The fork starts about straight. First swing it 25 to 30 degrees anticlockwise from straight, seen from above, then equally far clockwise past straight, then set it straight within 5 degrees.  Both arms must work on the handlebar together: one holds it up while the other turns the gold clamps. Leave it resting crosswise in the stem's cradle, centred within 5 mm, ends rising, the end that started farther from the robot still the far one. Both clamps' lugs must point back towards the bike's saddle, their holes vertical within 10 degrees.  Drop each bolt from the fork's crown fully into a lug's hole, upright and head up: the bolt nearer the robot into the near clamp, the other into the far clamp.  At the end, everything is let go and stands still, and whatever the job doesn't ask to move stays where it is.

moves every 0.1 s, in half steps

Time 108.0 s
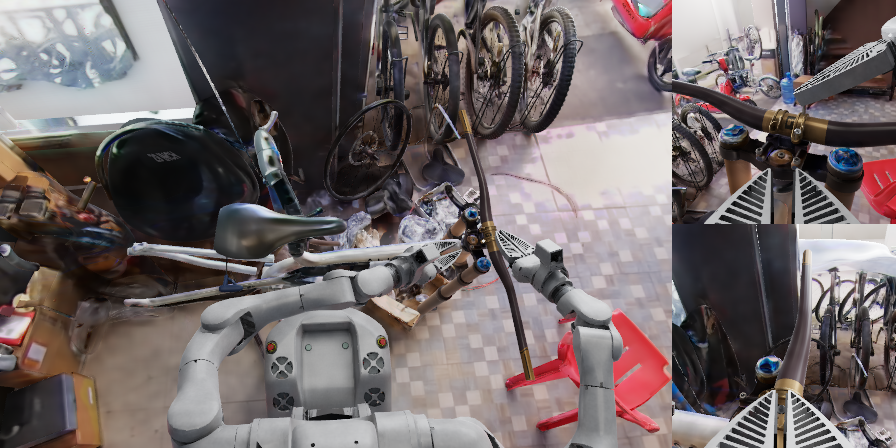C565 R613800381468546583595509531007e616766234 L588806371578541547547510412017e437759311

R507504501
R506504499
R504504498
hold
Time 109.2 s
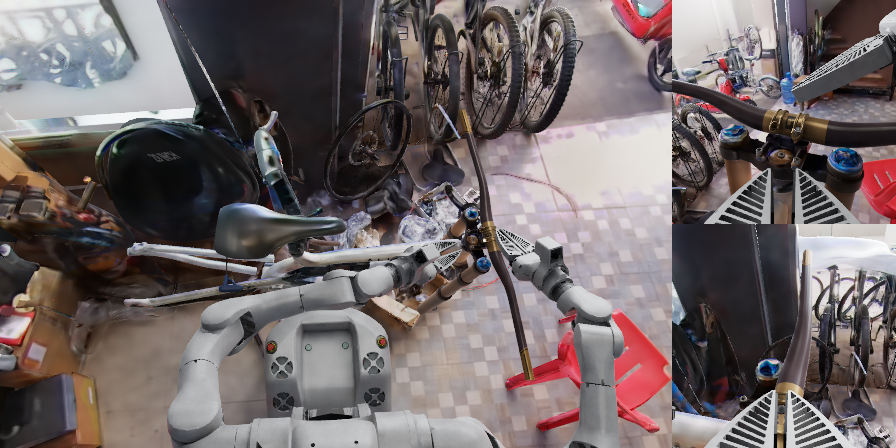C565 R612799382469548582595509531007e617765235 L588806371578541547547510412017e437759311

R476484522
R479486521
R477490520
R477490520
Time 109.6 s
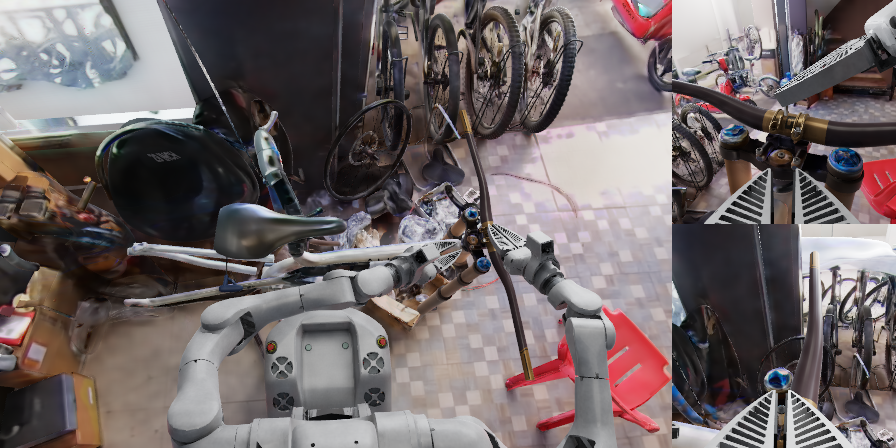C565 R607798385469548582595509531007e617766238 L588806371578541547547510412017e437759311

R484490516
R490494510
R493498508
R494500510
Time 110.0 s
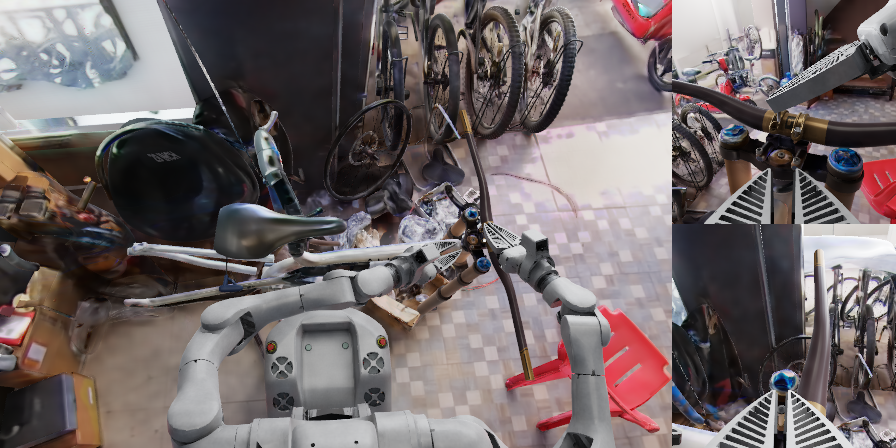C565 R605800386469548582595509531007e616766239 L588806371578541547547510412017e437759311

R497498511
R500496509
R501498506
R503498505
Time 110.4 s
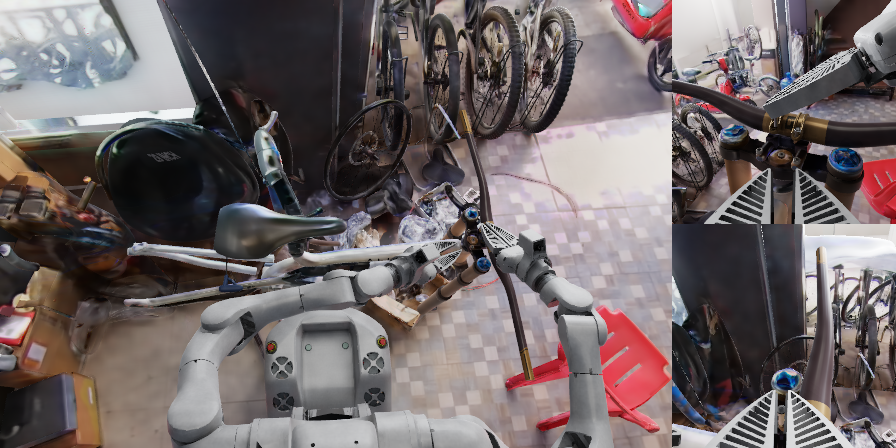C565 R604801387468548582594509531007e616767239 L588806371578541547547510412017e437759311

R506496506
R506492506
R503490505
R503490505
R503490505
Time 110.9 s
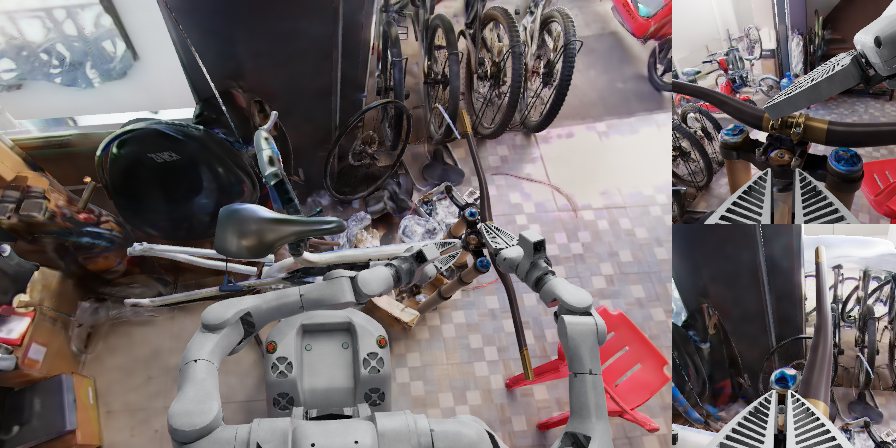C565 R605802387468547582595509531007e616767239 L588806371578541547547510412017e437759311

R503490505
R502494504
R501494502
R501496502
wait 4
R499500503
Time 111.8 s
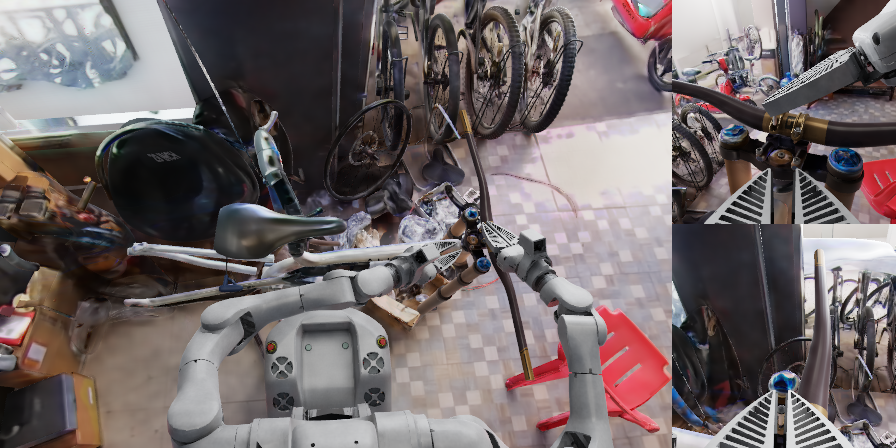C565 R605801388469547583595509531007e616767239 L588806371578541547547510412017e437759311

R499502503
R498504501
R497506499
R496508497
R496508497
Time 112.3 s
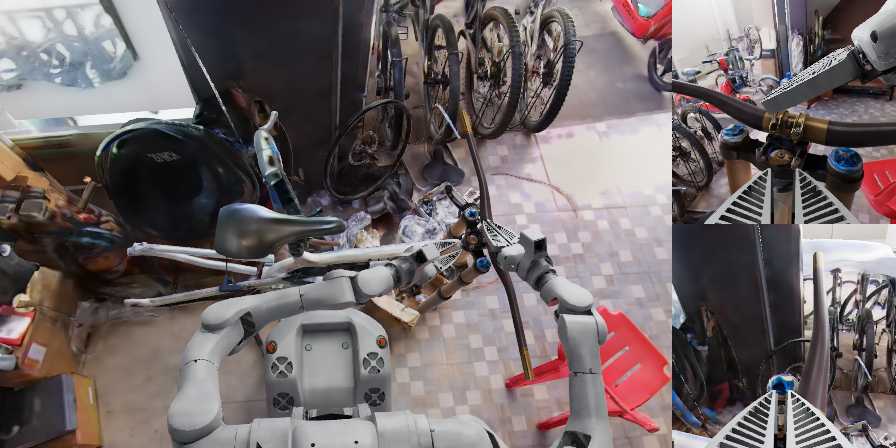C565 R605800388469546583595509531007e616767239 L588806371578541547547510412017e437759311

R497506499
R499504498
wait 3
R500502500
R500502500501500502494
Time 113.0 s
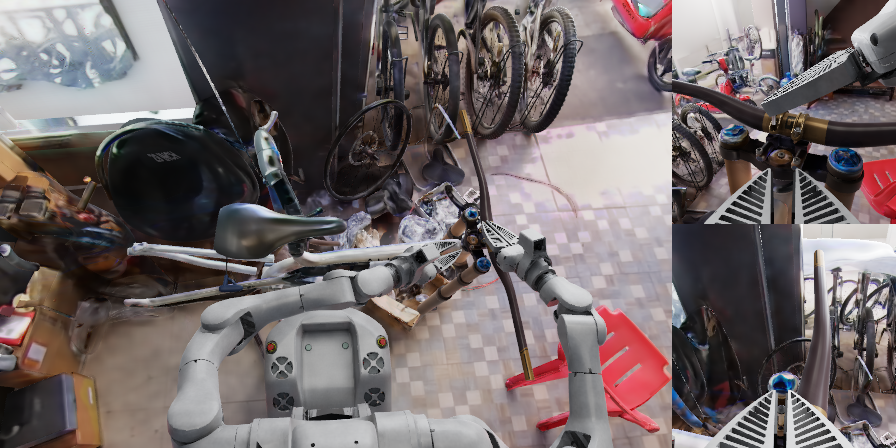C565 R605801388469547583595509531007e616767239 L588806371578541547547510412017e437759311

R500504500
R499506498
R497506499
R500506500
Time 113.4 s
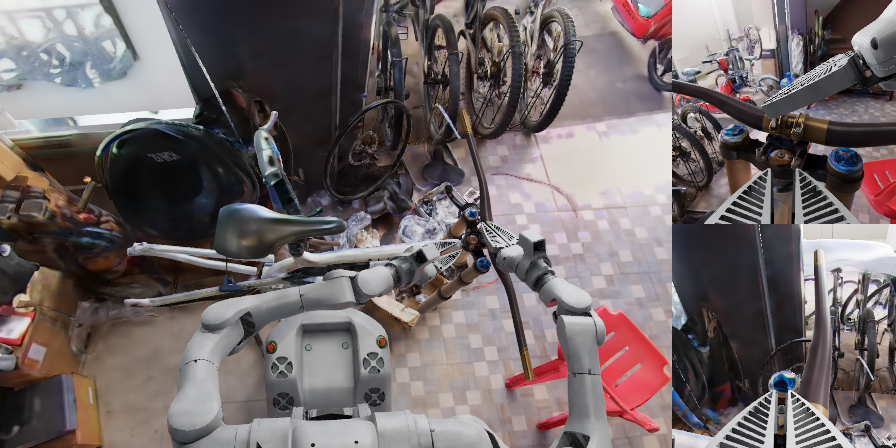C565 R605802388468546583595510531007e615768239 L588806371578541547547510412017e437759311

R500504500
R500502500
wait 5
R500500500
R500502500
R500502500500500500514 L495498496500500500510
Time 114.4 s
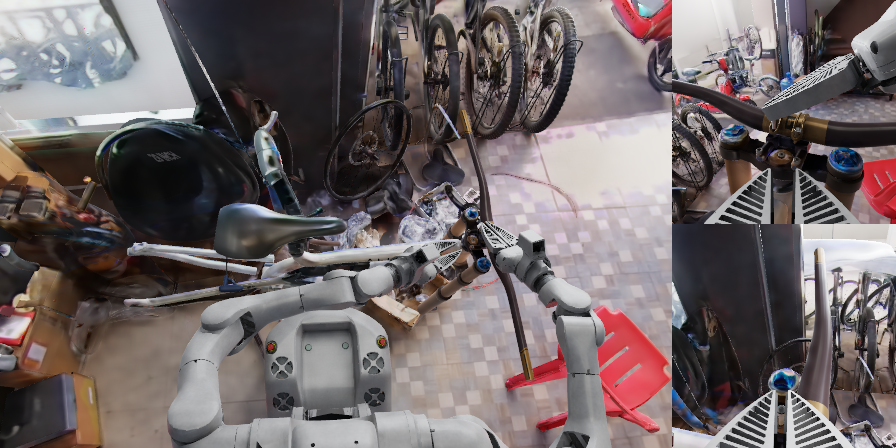C565 R605802388468546583595509531007e615768239 L588805371578541547547510412019e437759311

R503502501498500501508 L489494492500500500510
R504490498500500500506 L481494490500500500518
R503480494 L475494488498498501514
R509460479500500500506 L473492488498498501519
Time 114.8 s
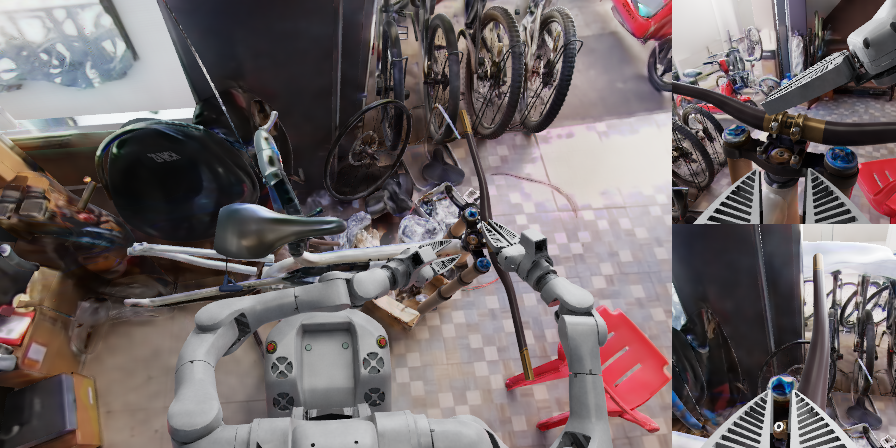C565 R606799388469546583595509531014e616767239 L584803369578540547547511413039e433759311

R513450465498500501506 L473492485498500501514
R512450459496500502520 L482498492498500501508
R509458458496500502518 L492502498
R508466464496500502510
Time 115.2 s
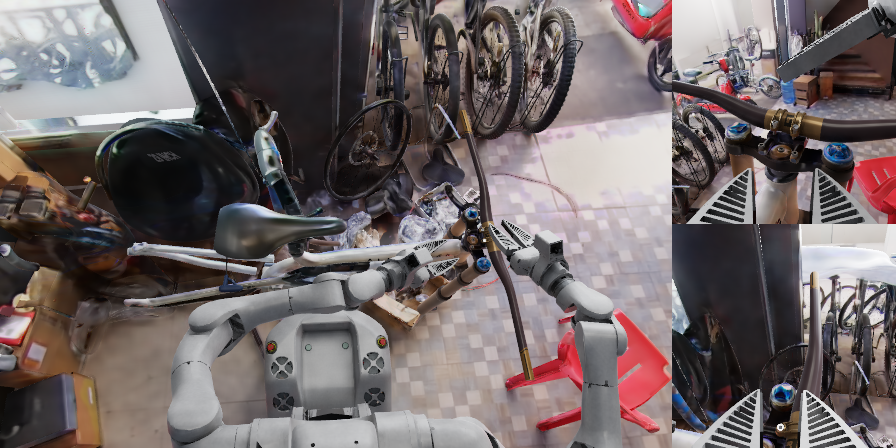C565 R608788381469546583595509531033e617764235 L582803368578541547547511412049e431759310

R506474469498500501518
R506478474498500501517
R504482477498500501510
R504486482
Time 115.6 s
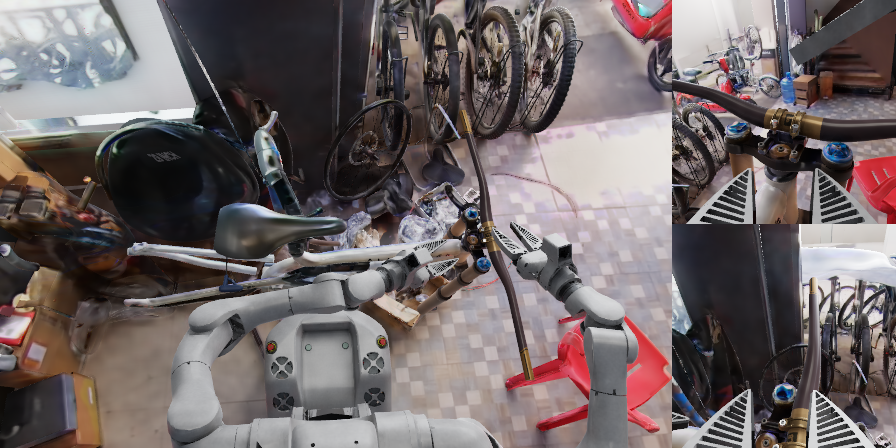C565 R610783378469546583595509531048e618763233 L582803367578541547547510412049e430759310

R503488485
R502490487
R501492490
R500492491
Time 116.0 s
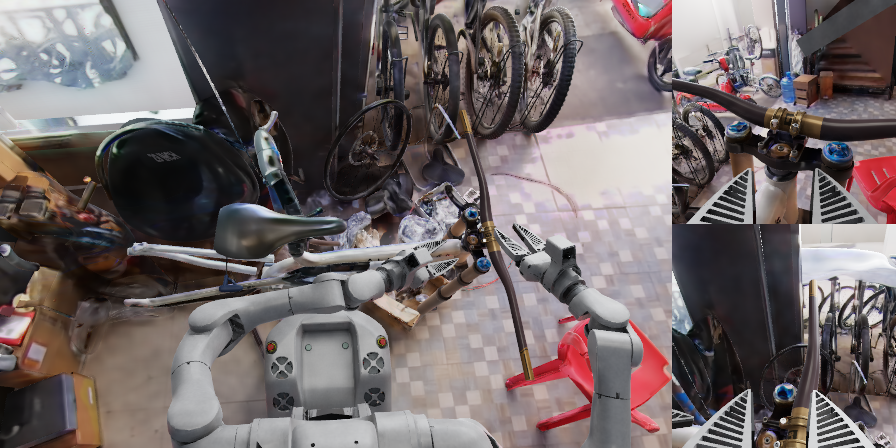C565 R610781376469546583595509531048e618762232 L582803367578541547547510413049e430759310

R500492491
R501492490
R501494490
R501498493
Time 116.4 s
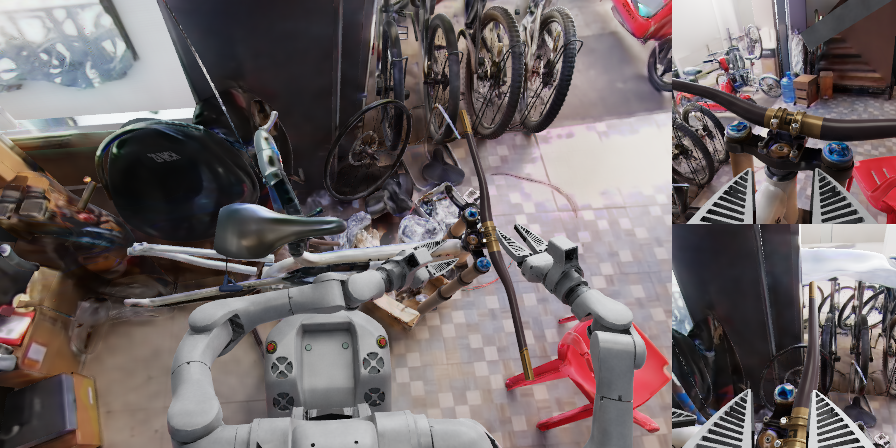C565 R611779374469546583595509531048e618762232 L582803367578541547547510413049e430759310

R500500496
hold
hold
hold
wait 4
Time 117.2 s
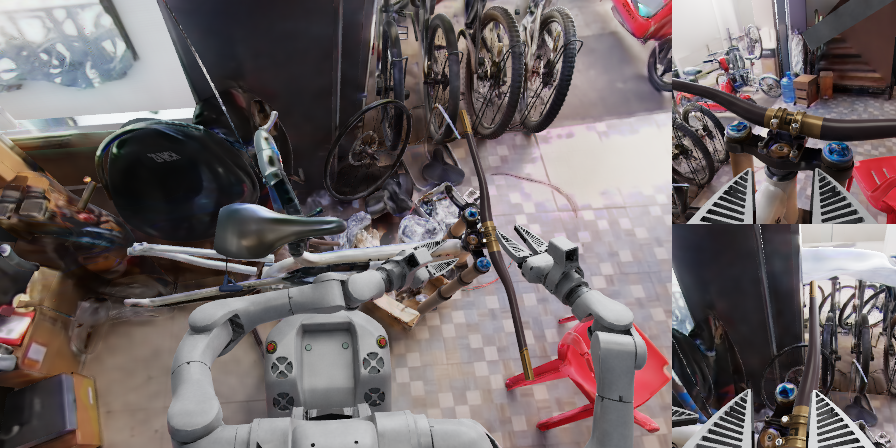C565 R611779374468546583595510531048e618762231 L582803367578541547547510413049e430759310

R501520506501500497489
R501540511501500493488
R504562516500502488470
R505566518502502487478
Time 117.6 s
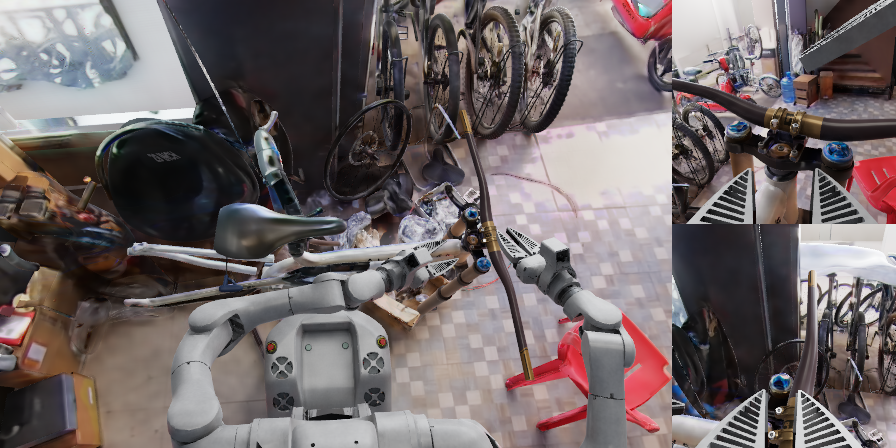C565 R611788376471547583595505531017e617763230 L582803367578541547547510413049e430759310

R503554514501502490491
R505544513501502493489
R505540513502500495488
R503534514502500495500
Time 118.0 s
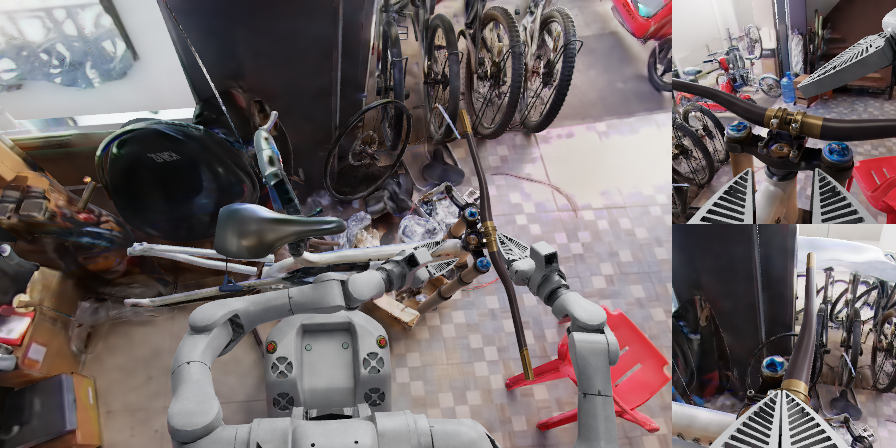C565 R611798378473549583595501530000e616765230 L582803367578541547547510413049e430759310

R502520512
R501514511
R500514509
R500514509
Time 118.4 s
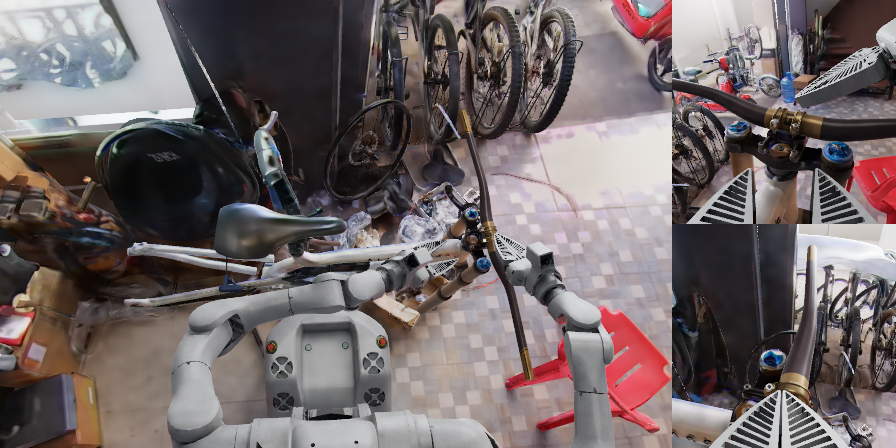C565 R611801379474549583595500530000e615766230 L582803367578541547547510413049e430759310

R502508508
R504506507
R501508506
R498506505
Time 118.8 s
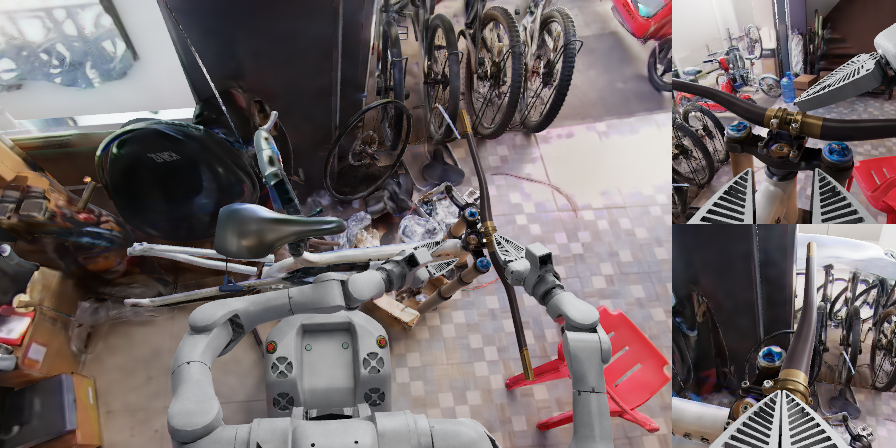C565 R611803379474549583595500530000e615766230 L582803367578541547547510413049e430759310

R500506504
R501506506
R501506506
R502502504
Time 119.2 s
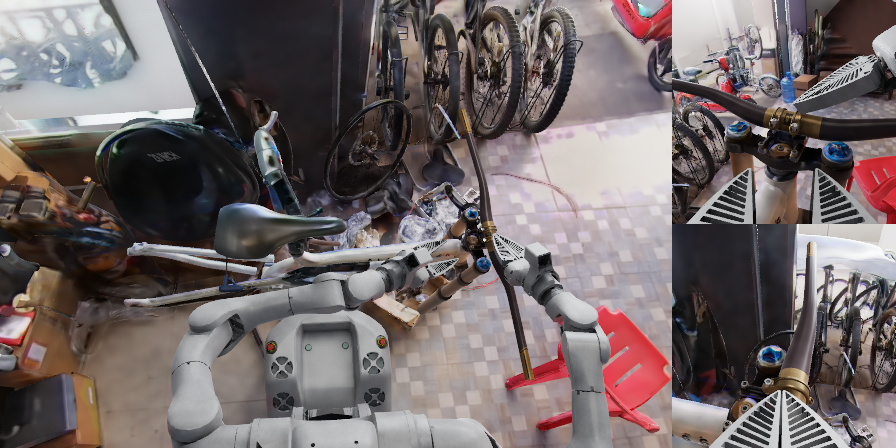C565 R611803380474549583595500530000e615766230 L582803367578541547547510413049e430759310

R504502503
R504504503
R505504504
R505502504
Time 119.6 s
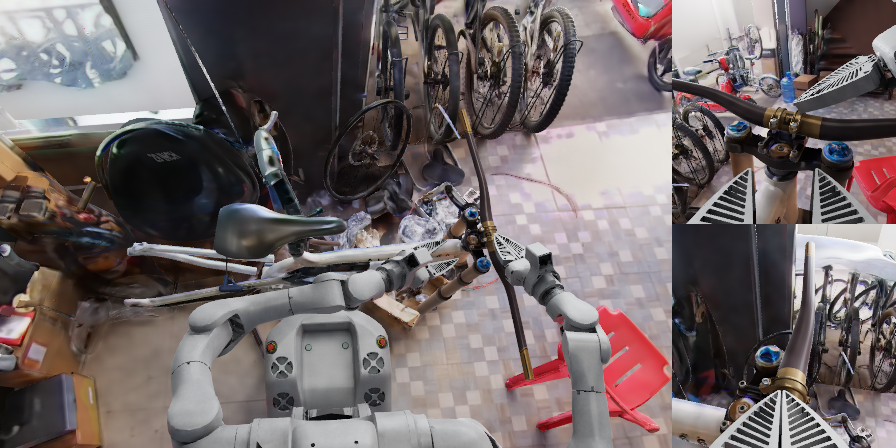C565 R612803380474549584595500530000e615766231 L582803367578541547547510413049e430759310

R502502504
hold
hold
hold
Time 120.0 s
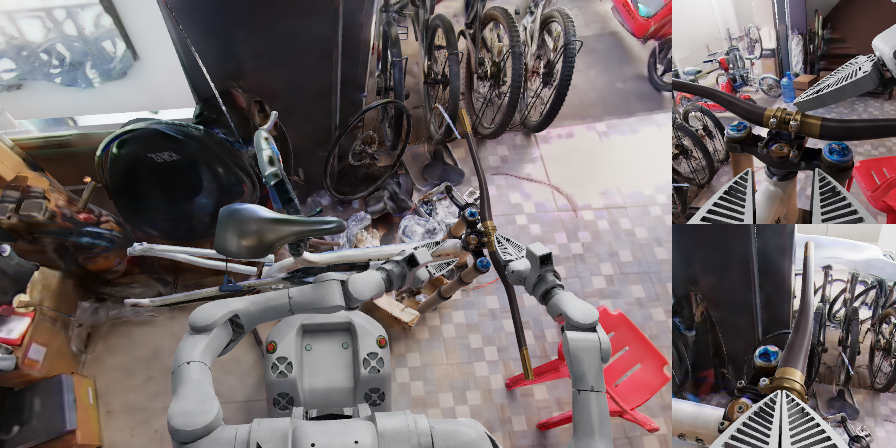C565 R612803380474549584595499530000e615766231 L582803367578541547547510413049e430759310

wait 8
R499502498
hold
R500502496
R499502494
R499502494
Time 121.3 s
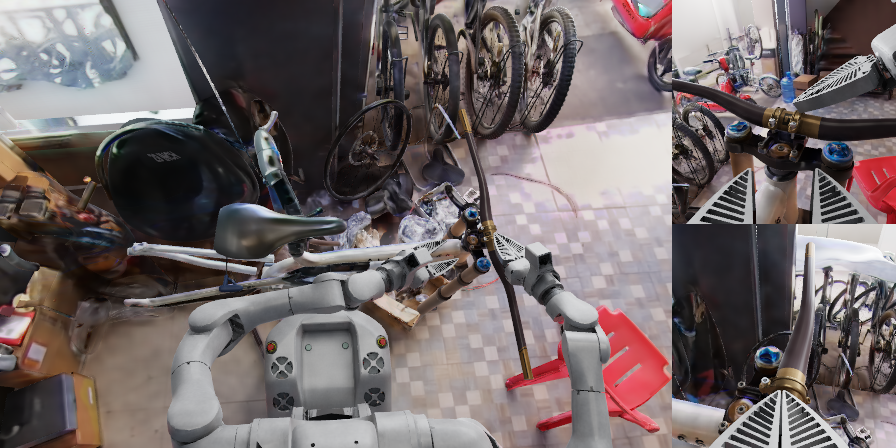C565 R612803380474548584595499530000e615767231 L582803367578541547547510413049e430759310

R502502495
R502502495
R503502496
R504502495
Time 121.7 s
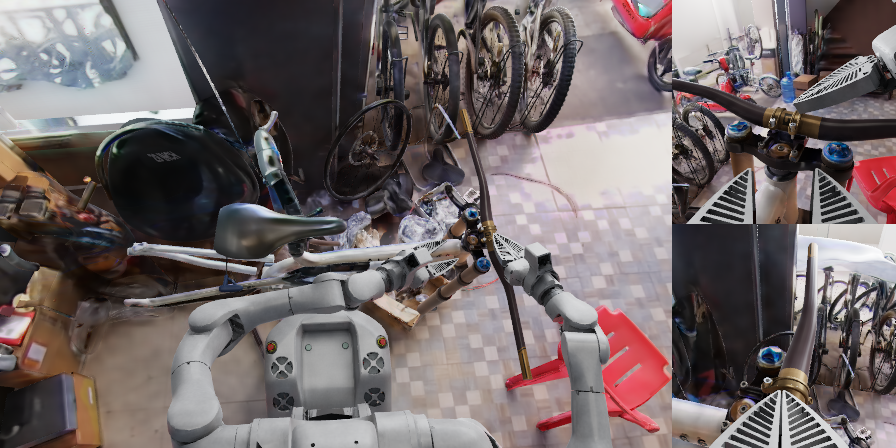C565 R611803380474548584595499530000e615767230 L582803367578541547547510413049e430759310

R504502495
R504502498
R504502498
R504502498
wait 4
R504502498
R504498498
R504496498
R502488499
R498482501
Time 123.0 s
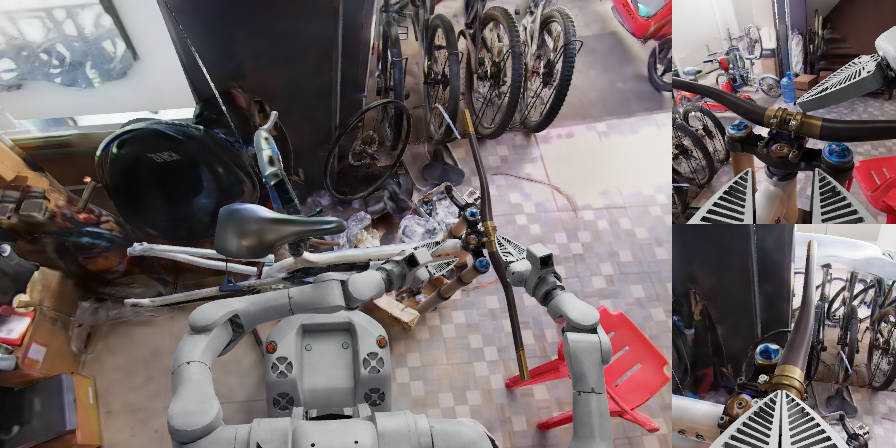C565 R613803379475549583596499530000e615766230 L582803367578541547547510413049e430759310

R495482503
R495488503
R495490503
R495490503
R496488505
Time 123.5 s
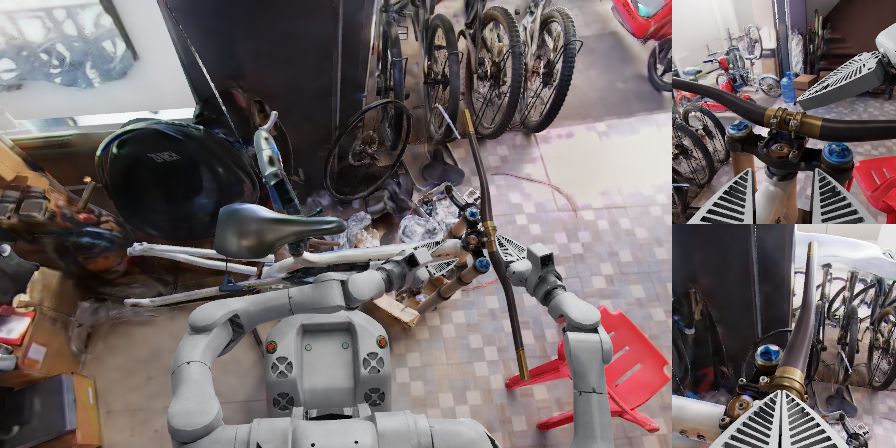C565 R612803379475549583595499530000e615766230 L582803367578541547547510413049e430759310

R496488505
R496492502
R496494502
R498496501
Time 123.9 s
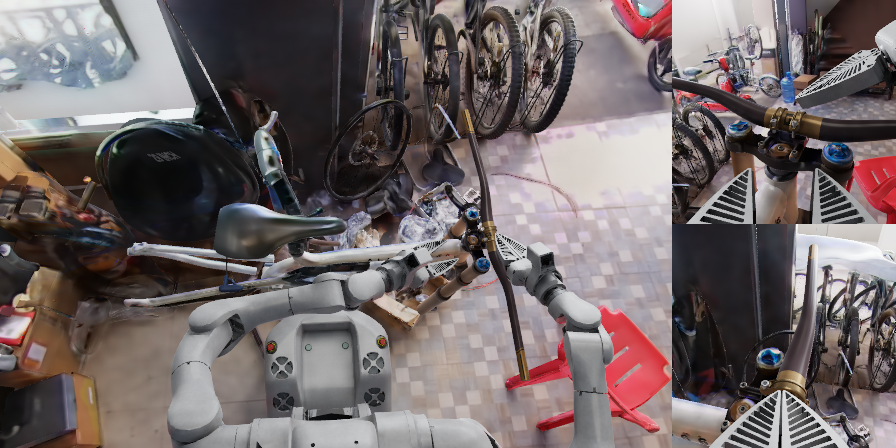C565 R612802379474549583595499530000e615766230 L582803367578541547547510413049e430759310

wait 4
R488500502
R476502502
R473506501
R477512499
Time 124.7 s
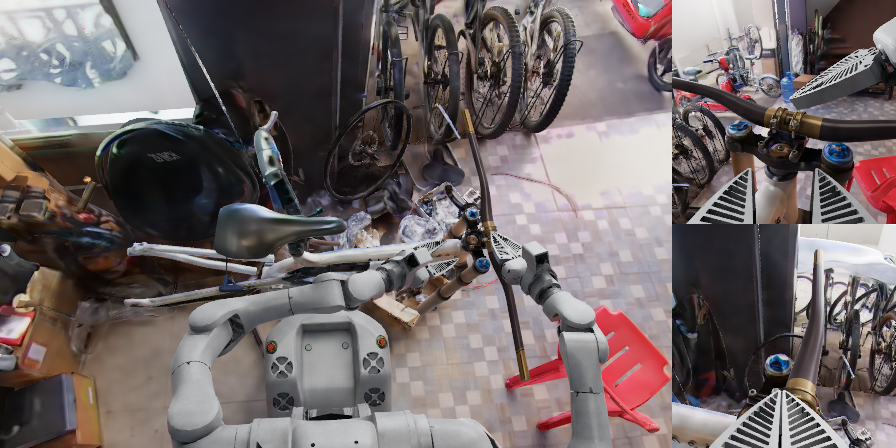C565 R608801380474548584595499530000e615766230 L582803367578541547547510413049e430759310

R482514501
R487512501
R491512500
R494514501
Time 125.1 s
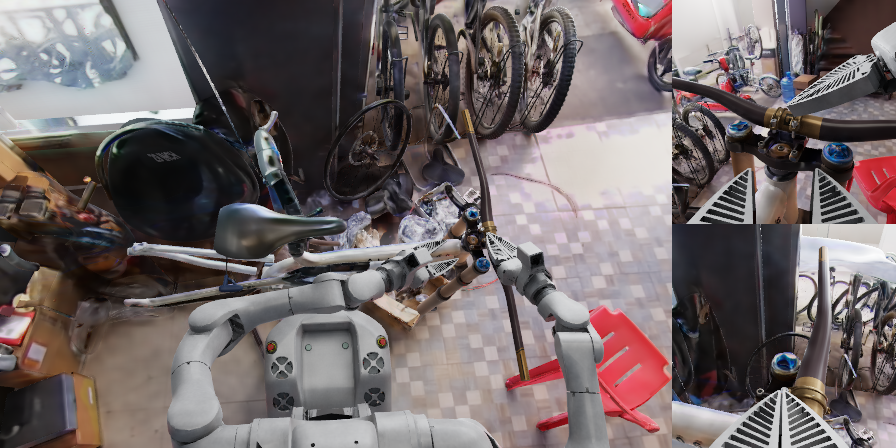C565 R606802380474548584595499530000e614767230 L582803367578541547547510413049e430759310

R496514500
R498510501
R501510502
R501510502
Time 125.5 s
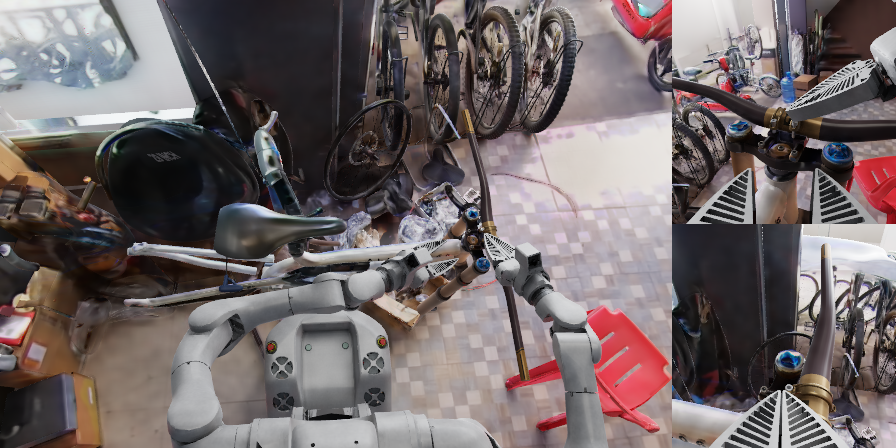C565 R605803380474548583595500530000e614767229 L582803367578541547547510413049e430759310

R501510502
R501508502
R501506502
R501506502
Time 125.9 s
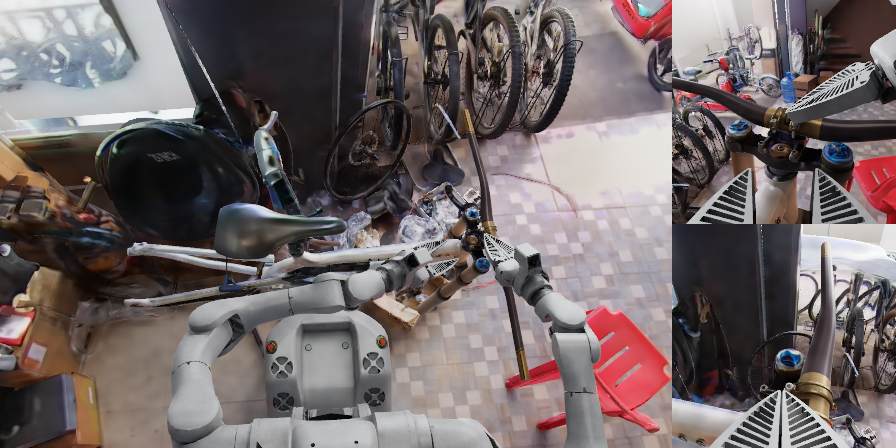C565 R605804380474548583595500530000e614767229 L582803367578541547547510413049e430759310

R501506502
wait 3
R502498499
R502492499
R504494500
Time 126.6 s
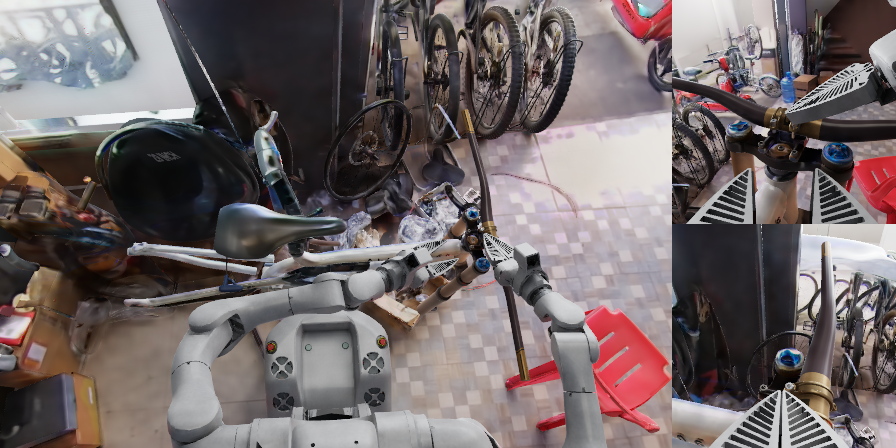C565 R605804380474548584595499530000e614768229 L582803367578541547547510413049e430759310

R507496501
R506500499
R503502501
hold
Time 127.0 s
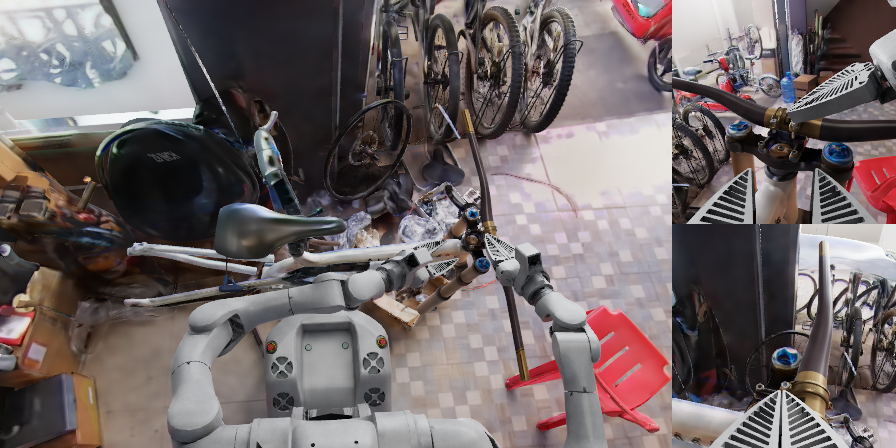C565 R606804380474549584595499530000e614767230 L582803367578541547547510413049e430759310

R498502501
R497504499
R497504499
hold
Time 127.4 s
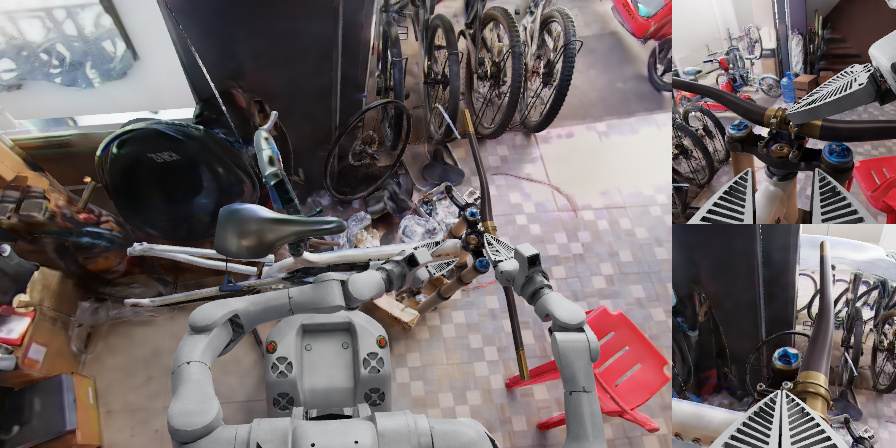C565 R605805380474549584595499530000e614768230 L582803367578541547547510413049e430759310

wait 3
R500504500
R498506501
R498504501
hold
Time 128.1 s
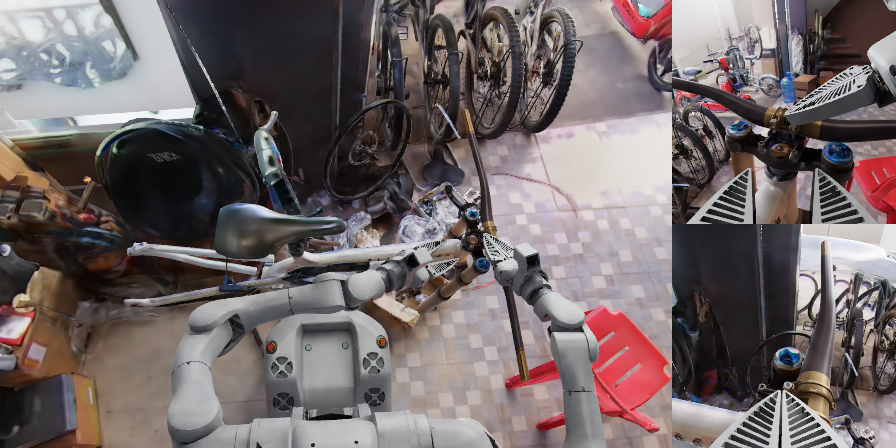C565 R605805380474548584595499530000e614768230 L582803367578541547547510413049e430759310

hold
R502504499
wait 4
R501500497
R501496497
R502490499
R502482499
R501462493
R501442486
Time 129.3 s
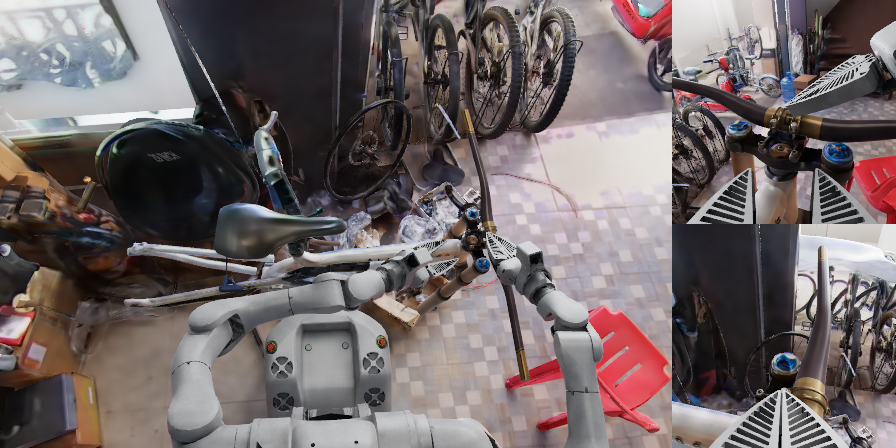C565 R606800380475549584596499529000e614767229 L582803367578541547547510413049e430759310

R504436470500500500525
R506436458500498500525
R506438449500498500540
R508436443499500503529
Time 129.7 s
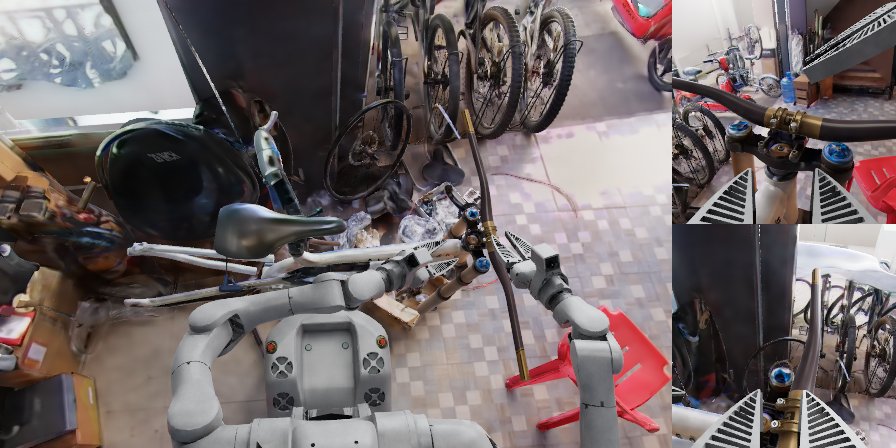C565 R609786372475548584596498529038e615763225 L582803367578541547547510413049e430759310

R500464463499500503518
R496492484498498501506
R493500495
R496496497
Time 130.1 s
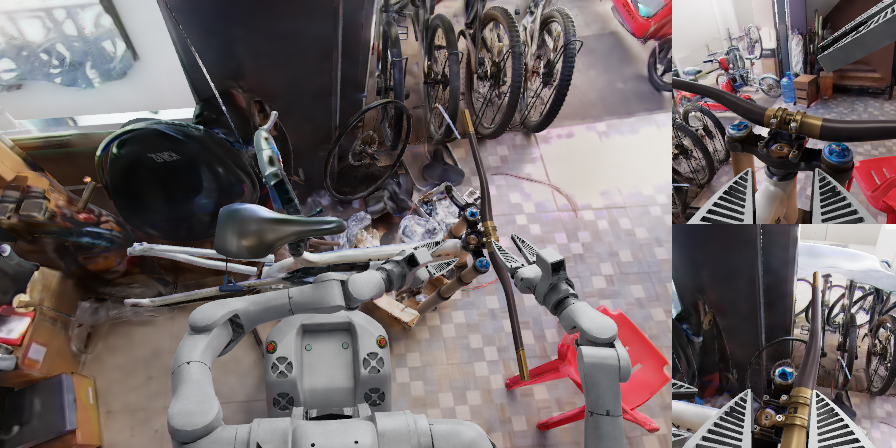C565 R609784369475548584596498530048e615762223 L582803367578541547547510413049e430759310

R499496498
R497496499
R497496499
R497496499
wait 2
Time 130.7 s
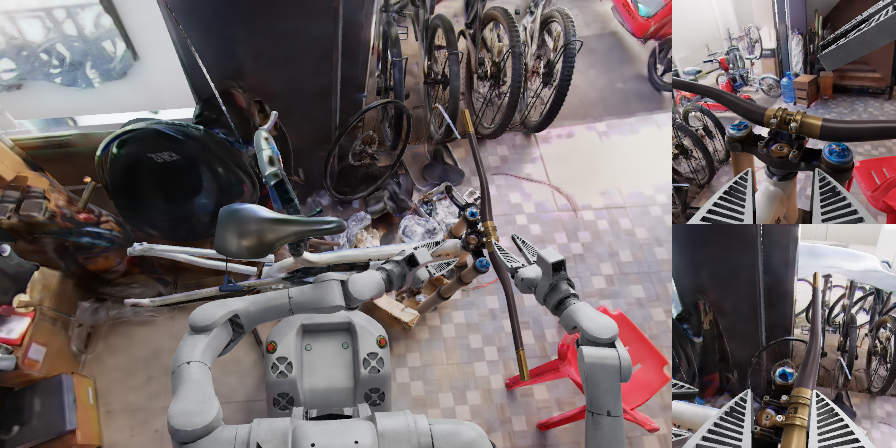C565 R609784369475548584595498530048e615762223 L582803367578541547547510413049e430759310

hold
hold
hold
hold
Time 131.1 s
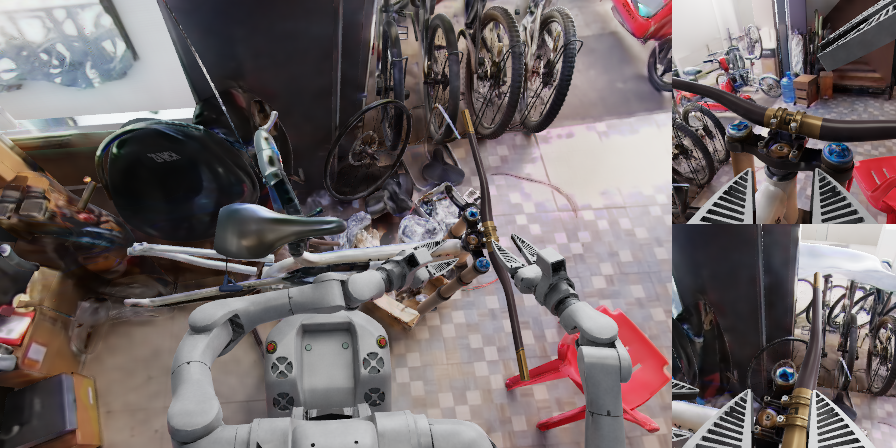C565 R609784369475548584595498530048e615762223 L582803367578541547547510413049e430759310

hold
hold
hold
hold
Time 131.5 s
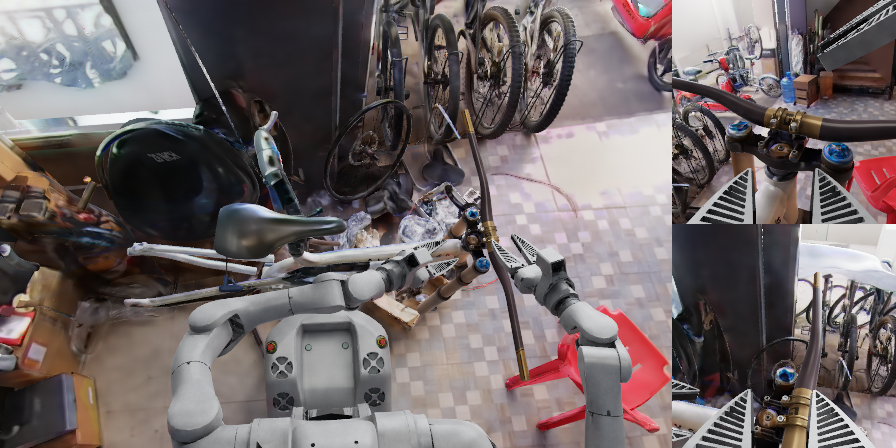C565 R609784369475548584595498530048e615762223 L582803367578541547547510413049e430759310

hold
hold
hold
hold
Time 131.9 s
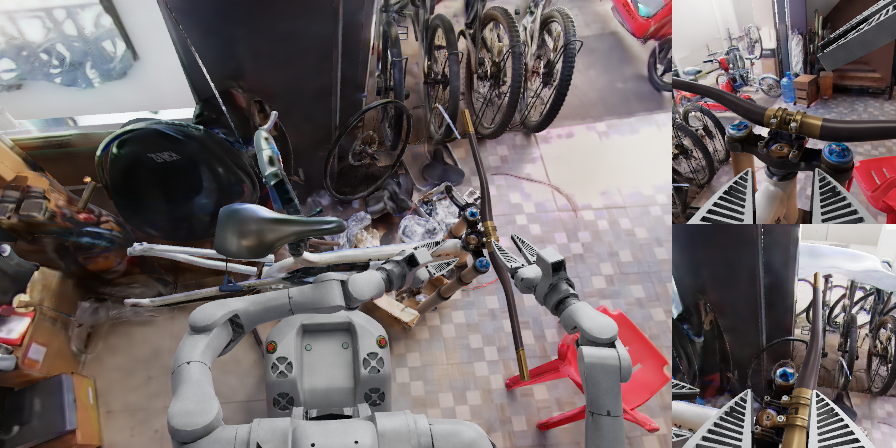C565 R609784369475548584595498530048e615762223 L582803367578541547547510413049e430759310

done
